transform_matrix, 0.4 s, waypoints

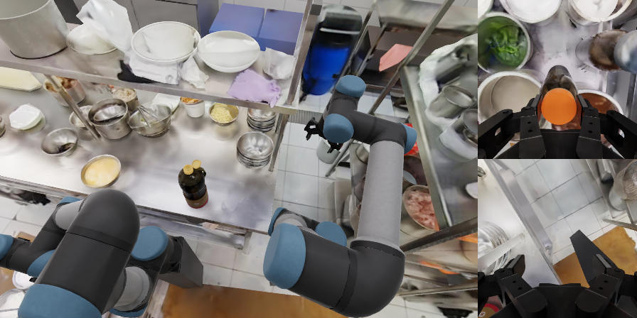R 333 -309 315, 2 0 -100, -66 -75 -1, 85. L -41 664 85, 0 0 -100, 97 -25 0, 41. Camera -192 32 1047, 53 -3 -85, -3 -100 2
right matrix: 0.750 -0.662 0.016 0.333 -0.662 -0.750 0.003 -0.309 0.009 -0.013 -1.000 0.315; gripper: 0.085
left matrix: 0.248 0.969 0.004 -0.041 0.969 -0.248 0.002 0.664 0.003 0.003 -1.000 0.085; gripper: 0.041

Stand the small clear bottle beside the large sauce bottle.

right matrix: 0.750 -0.662 0.015 0.332 -0.662 -0.750 0.004 -0.309 0.009 -0.013 -1.000 0.315
left matrix: 0.228 0.974 0.003 -0.029 0.974 -0.228 -0.001 0.674 0.000 0.003 -1.000 0.163; gripper: 0.001
